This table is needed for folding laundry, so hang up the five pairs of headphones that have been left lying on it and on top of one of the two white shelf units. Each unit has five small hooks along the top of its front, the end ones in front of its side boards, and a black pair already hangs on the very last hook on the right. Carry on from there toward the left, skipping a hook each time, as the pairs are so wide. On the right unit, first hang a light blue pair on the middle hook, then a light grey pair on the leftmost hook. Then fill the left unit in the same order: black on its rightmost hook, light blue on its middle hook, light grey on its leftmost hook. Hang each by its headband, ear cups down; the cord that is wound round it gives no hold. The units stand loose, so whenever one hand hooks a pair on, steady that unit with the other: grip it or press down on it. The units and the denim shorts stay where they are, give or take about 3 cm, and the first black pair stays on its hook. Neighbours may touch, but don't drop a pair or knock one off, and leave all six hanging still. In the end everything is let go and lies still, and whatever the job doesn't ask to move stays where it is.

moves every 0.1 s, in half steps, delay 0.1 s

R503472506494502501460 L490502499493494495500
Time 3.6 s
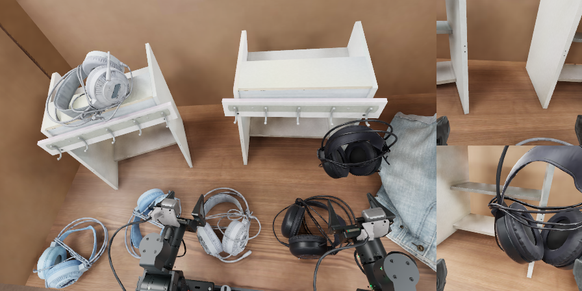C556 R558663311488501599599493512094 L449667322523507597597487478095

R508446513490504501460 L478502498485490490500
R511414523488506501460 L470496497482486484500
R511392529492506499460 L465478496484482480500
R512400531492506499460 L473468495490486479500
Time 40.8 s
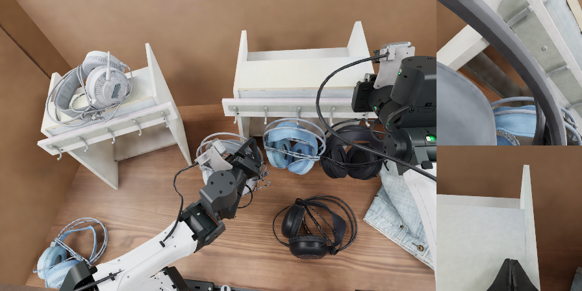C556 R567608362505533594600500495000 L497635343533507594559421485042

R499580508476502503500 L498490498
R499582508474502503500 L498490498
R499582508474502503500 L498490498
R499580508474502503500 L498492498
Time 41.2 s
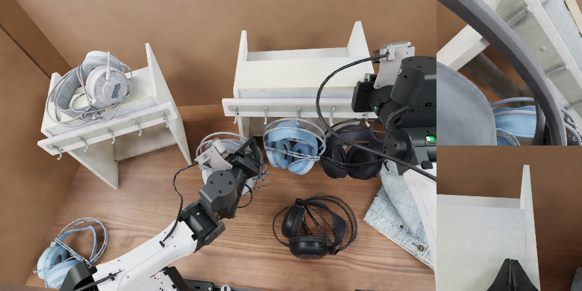C556 R567608362505533594600500495000 L497635343533507594559421485042

R499580508474502503500 L498494498
R499580508476502503500
R499580508476502503500
R499580508474502503500
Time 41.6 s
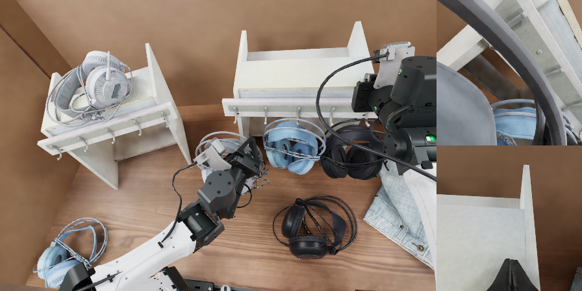C556 R567608362505533594600500495000 L497634343533506594559421484042

R499580508474502503500
R499580508476502503500 L497500523495500494490
R499580508476502503500 L493498543492500487490
R499580508474502503500 L499504559492500485490
R499580508474502503500 L511520563488504487490
R499580508476502503500 L517526542489506493490
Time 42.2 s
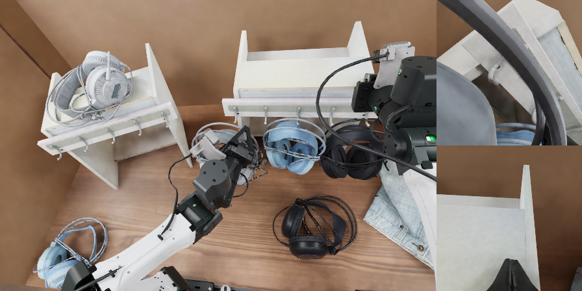C556 R567608362505533594600500495000 L494630350530504595555417486042

R499580508476502503500 L518520538491506495490
R499582508474502503500 L518514536496504496490
R499582508474502503500 L516516532496504496490
R499580508474502503500 L513522527494504499490
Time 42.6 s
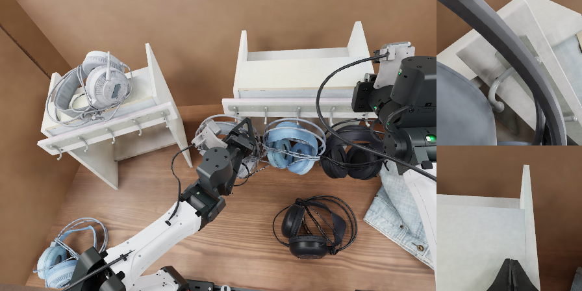C556 R567608362505533594600500495000 L495631357532505595553416487042

R499580508474502503500 L513518523496504498490
R499580508476502503500 L512522519
R499580508476502503500 L510530513
R499582508474502503500 L509534507494502499490
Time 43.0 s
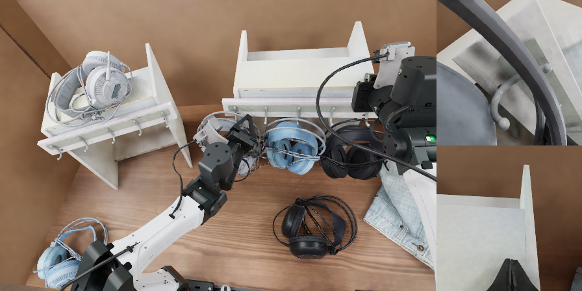C556 R567608362505533594600500495000 L496632359533505594552416486042

R499580508474502503500 L506540503494500499490
R499580508476502503500 L506544501492500501490
R499580508476502503500 L506550499492500501490
R499580508474502503500 L504554496492500501490
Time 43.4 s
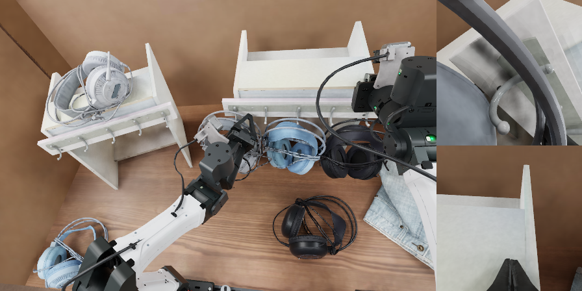C556 R567608362505533594600500495000 L496632360533503594551415485042

R499582508474502503500 L504554496492500503490
R499580508476502503500 L504556496490500503490
R499580508476502503500 L506556495488500503490
R499582508474502503500 L506556497489502505490
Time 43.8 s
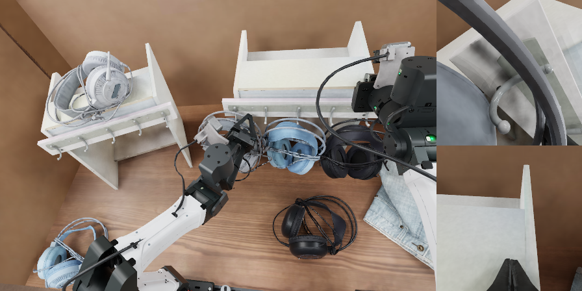C556 R567608362505533594600500495000 L496632360533501595550415484042

R499582508474502503500 L504554498489500505490
R499580508476502503500 L506556495489500505490
R499580508476502503500 L504550498488500503490
R499582508474502503500 L502534500492500503490
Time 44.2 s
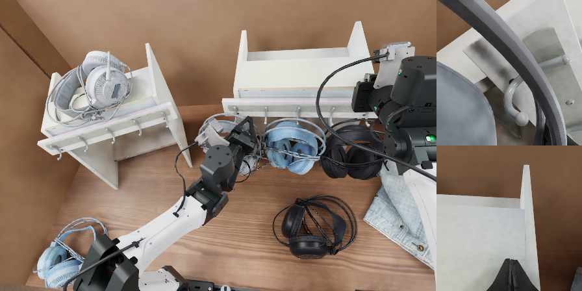C556 R567608362505533594600500495000 L496636360533504594552415486042

R499582508474502503500 L502512498
R499580508476502503500 L502510498
R499580508476502503500 L502510498
R499580508474502503500 L502510498
R499582508474502503500 L502508498
R499580508476502503500 L502508498
R499580508476502503500 L502508500
R499582508474502503500 L502508500
R499582508474502503500 L500508500
R499580508476502503500 L500508500
R499582508474502503500 L500508500
R499582508474502503500 L502508500
R499580508476502503500 L500506500
R499580508476502503500 L500506500
R499580508474502503500 L500506500
R499582508474502503500 L500506500
R499580508476502503500 L500506500
R499580508476502503500 L500506500498500500524
R499582508474502503500 L500506500498500500523
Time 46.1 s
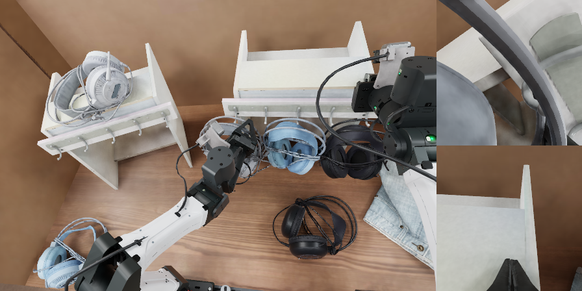C556 R567608362505533594600500495000 L496638360532506594552415487043

R499582508474502503500 L500506500498500500520
R499580508476502503500 L502486502
R499580508474502503500 L502484502
R499580508474502503500 L500484502
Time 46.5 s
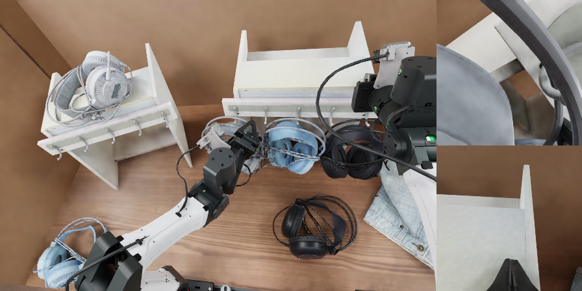C556 R567608362505533594600500495000 L496640360532509594553416489064

R499580508476502503500 L496484486
R499580508476502503500 L491484473
R499582508474502503500 L483482456
R499580508474502503500 L474480445
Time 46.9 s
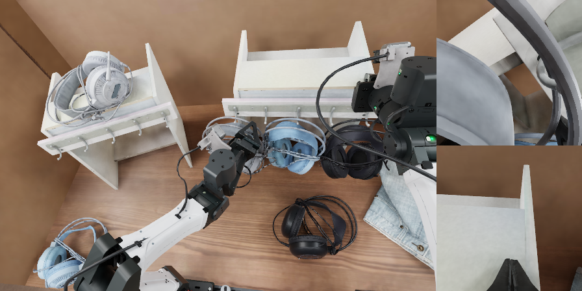C556 R567608362505533594600500495000 L497640357534509594553416489064

R499550508476502503500 L459472442504496500500
R499520508476502503500 L449466441504496504500
R499490512478502502500 L441458442505496506500
R500488514486502502500 L457464459507498505500
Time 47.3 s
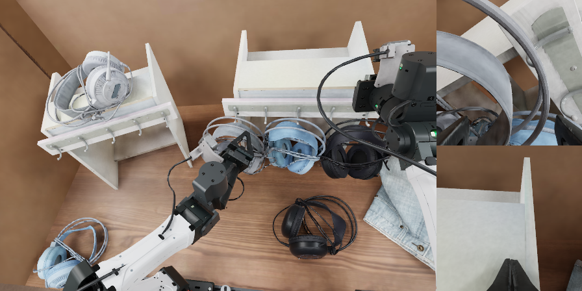C556 R567609361505540592600500495000 L491638348534510594554416490064

R497484488490502503500 L449460480505498511500
R496476460491502505500 L437464495500498520500
R495466440489502505500 L424444503504498522500
R495466456494502505500 L450422502513502511500
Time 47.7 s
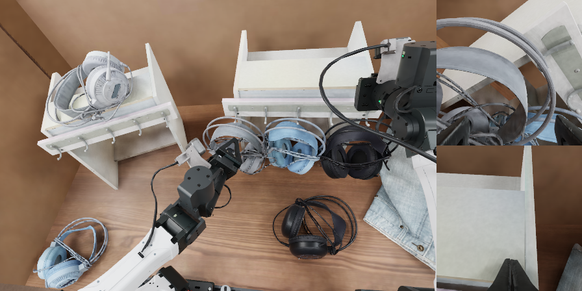C556 R567609357504551586600500495000 L482637344530518594561421495064

R495478456497502506500 L454410503515504510500
R496492446493504507500 L446418504508506515500
R496506432485504510500 L430412508508504519500
R497496452493504507500 L456414501513506511500
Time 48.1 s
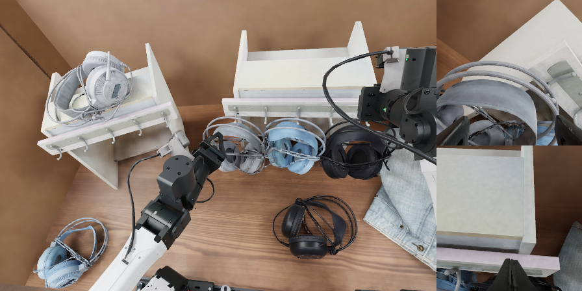C556 R566612349504560580600502494000 L472631346527522594567426498064

R497508458493504509540 L459414497513508513500
R497528454485504510540 L449420496508508515500
R497546442479504510540 L432408500508506519500
R496526460489504509540 L458418499512508513500
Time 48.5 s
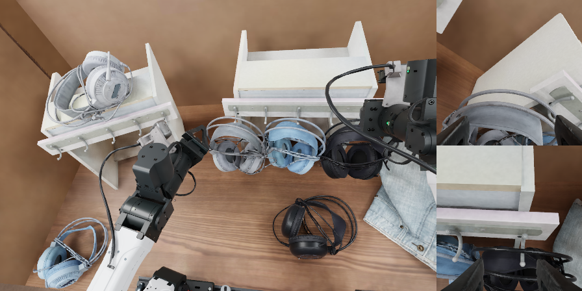C556 R566617341503569573600504492044 L462624347525526593572431500064

R497528460489504509540 L462426498512510515460
R499538454485504510525 L453434495506508517460
R500552444479506512509 L437420497506506519460
R500530462487506510500 L459426495510508515474
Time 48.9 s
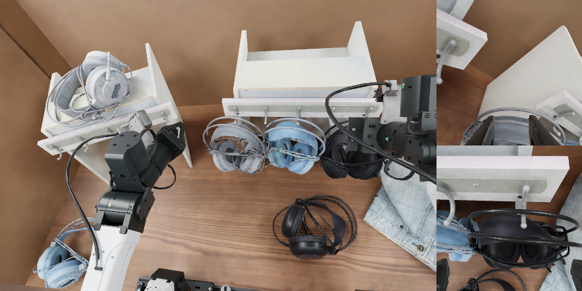C556 R565625333502577564599506490092 L453617348523530592577436501017

R500532464487506510500 L461428494510510517491
R502544462485506510500 L451432495506510519500
R503558451479506510500 L435420497506506521500
R500536466487504510500 L461432494510508517500
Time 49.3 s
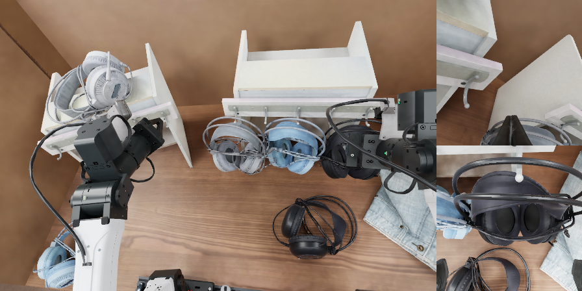C556 R565633326501584555599508487092 L443610348521534591581441503000

R501538470487504510500 L461434494512510519500
R500548468485506510500 L449436496508508519500
R499562460479506510500 L432430500508506521500
R499542472485506508500 L458440499510508519500
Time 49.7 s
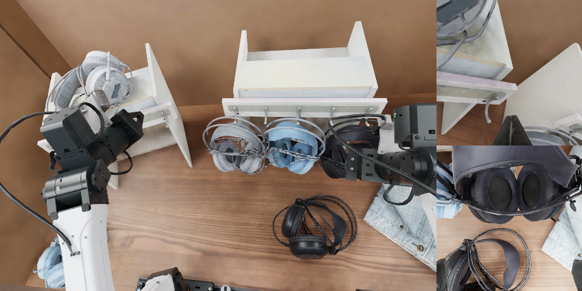C556 R566642321499589545598509485092 L433603349519537591584446505000

R500538478485506508500 L457444497510510519500
R502542480483506508500 L445444496510510521500
R501556474475508511500 L427440498511508523500
R500540484483506508500 L453454497510508519500
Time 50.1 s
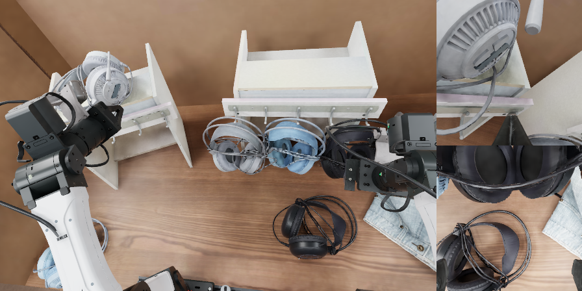C556 R566650316497594534598509482092 L423598350517539591587451505000

R501542488481506508500 L455456497510510521500
R501546488477506509500 L445456494511510523500
R500556484471508511500 L423452497511508527500
R499542490479508508500 L449464496511508523500
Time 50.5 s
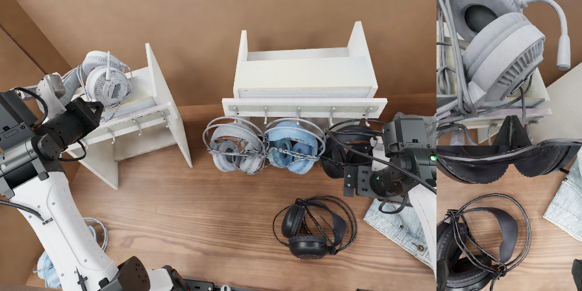C556 R566658313495597523597509479092 L412594351515540590590457504000

R499540490481508508500 L449468494513510525500
R499544488479508508500 L442468488513508525500
R498556484471508511500 L422468489511508527500
R499542488479506508500 L447476494508508521500
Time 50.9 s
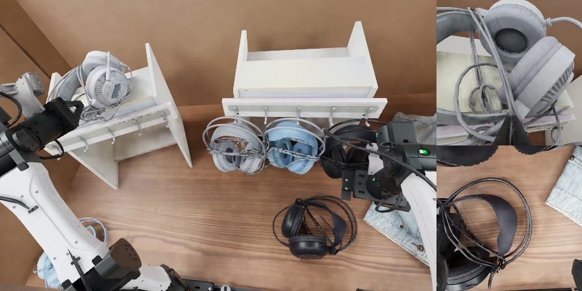C556 R566665311493599511597509476092 L401592351512540591593465503000

R497544490481506508500 L447480494511508525500
R495550489481508508500 L442480486511508527500
R494566487475508509500 L424480482511506529500
R497548494483508508500 L446484488511508523500
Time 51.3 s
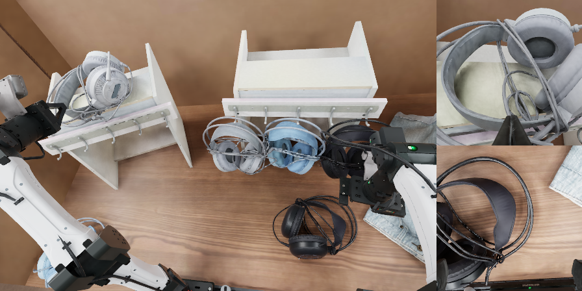C556 R565673308491600498596509473092 L390592350509540591596472502000

R496544496491506505500 L447492490511508523500
R496546498496506504500 L442492486511508525500
R493556493492506505500 L426494484511506529500
R493538495494506505500 L446494488509506523500
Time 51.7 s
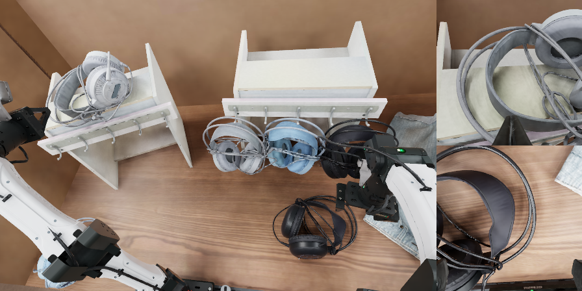C556 R565681306489599492596508472092 L378594350507539592598481501000

R494520499496504504500 L447504496506508521500
R496508502 L444504500509508525500
R496506504 L438506501509506525500
R496504504 L446520518508504521500
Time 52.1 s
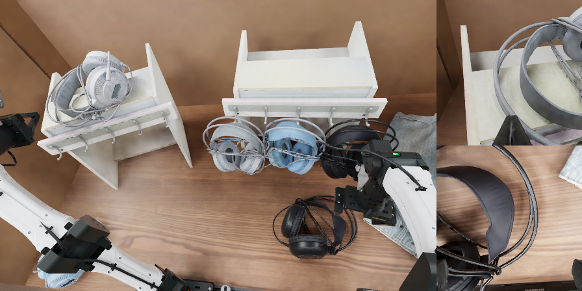C556 R565684305489599490595508471092 L368597351505539592599489499000

R497504506 L458526535508504519500
R496504504 L480524522503504510500
R498504502 L502520516503502506500
L513518523505502509500
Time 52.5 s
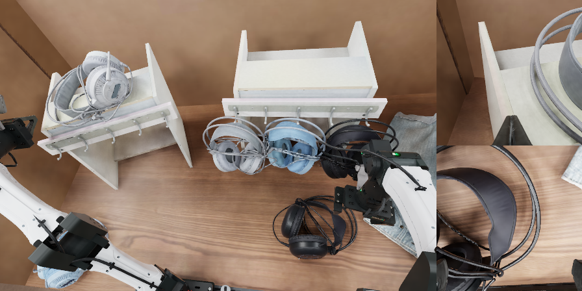C556 R564684306487599490595509470092 L359604356503537593600496499000

L518528516
L518522500
L515520488
L513532490
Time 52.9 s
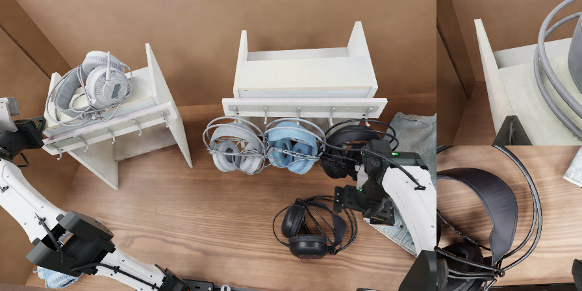C556 R564685306487599490595510470092 L360609359502534594600500497000

L509538493495500494500
L508548495493500491500
L506554497493500489500
L506560499492500487500
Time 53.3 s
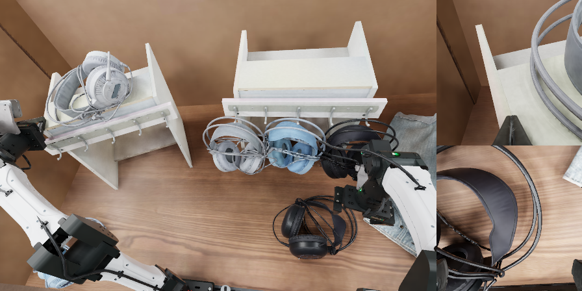C556 R564685306487599490595510470092 L360609358500531595600506498000

L504566500490502485500
L502572500488502483500
L502578502488502481500
L502582502486502479500
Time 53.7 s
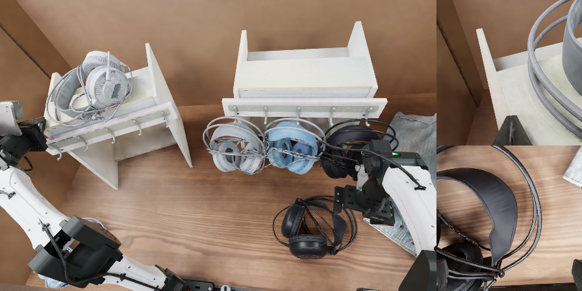C556 R564685306487599490595510470092 L361609358499529596600509498000

L502582502485502477500
L500582502483502478500
L500578502485502477500
L500580502483502478500
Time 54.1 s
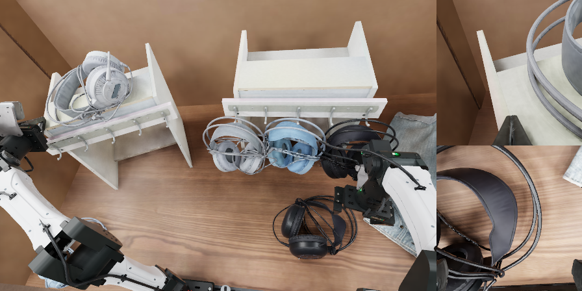C556 R564685306487599490595510470092 L361609358498528596599511499000

L500580502483502478500
L500582502483502476500
L500582502483502476500
L500582502483502476500
R502530498 L500564502483502476500
R502560496 L500546502483502476500
R501554490 L500542504485502477500
R496558486496498502500 L501542506490504481500
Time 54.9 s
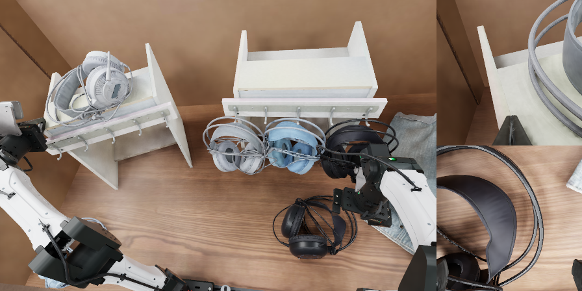C556 R564691306487599491595510469092 L361609357498531595600508500000

R497560492 L501542506492504485500
R495552491 L501542506492504485500
R493544489 L501542506492504485500
R491540495 L501542506492504485500
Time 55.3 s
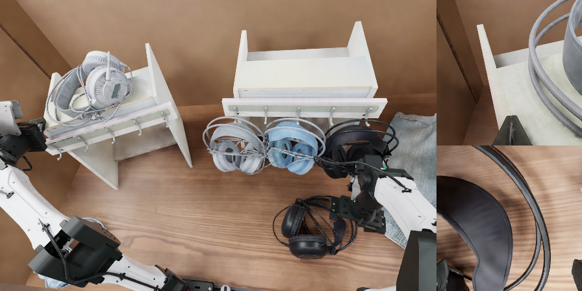C556 R564701305487599491595510469092 L361609357498531595600507500000

R491538495 L501542506492504485500
R491526493 L501542506492504485500
R490520497 L501542506492504485500
R490518499 L501542506492504485500
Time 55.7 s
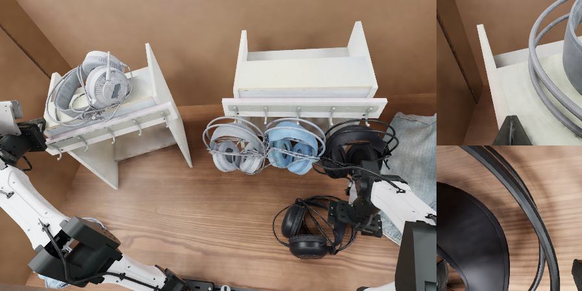C556 R564707304487599491595510469092 L361609357498531595600507500000

R490518497 L501542506492504485500
R490518497 L501542506492504485500
R490516499 L501542506492504485500
R490510499 L501542506492504485500
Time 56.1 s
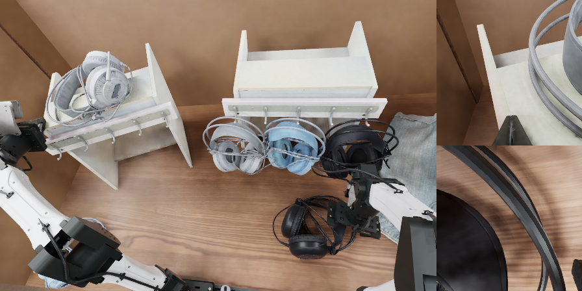C556 R564710304487599491594510469092 L361609357498531595600507500000

R490506499 L501542506492504485500
R490506499 L501542506492504485500
R490504499 L501542506492504485500
R490502499 L501542506492504485500
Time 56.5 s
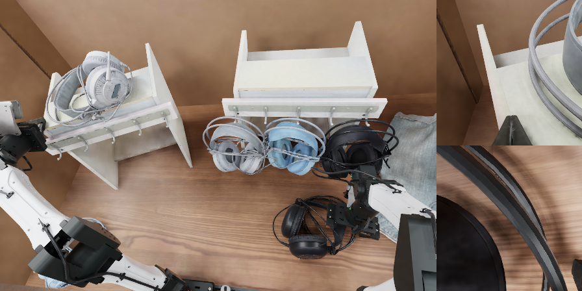C556 R564712303487599491594510468092 L361609357498531595600507500000

R490500501 L501542506492504485500
R490498503 L501542506492504485500
R492496503502498502460 L501542506492504485500
R492494503502498502460 L501542506492504485500
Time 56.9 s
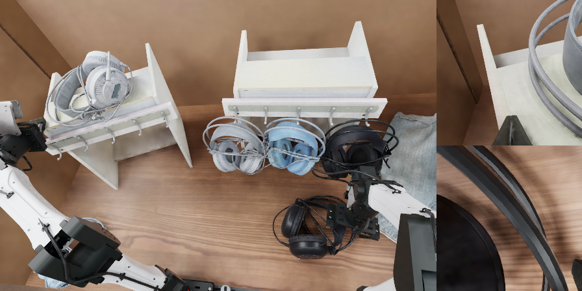C556 R564712303486599490594510468082 L361609357498531595600507500000

R494494503502498500460 L501542506492504485500
R494494503502498500460 L501542506492504485500
R494494503502498500460 L501542506492504485500
R494494503502498500460 L501542506492504485500
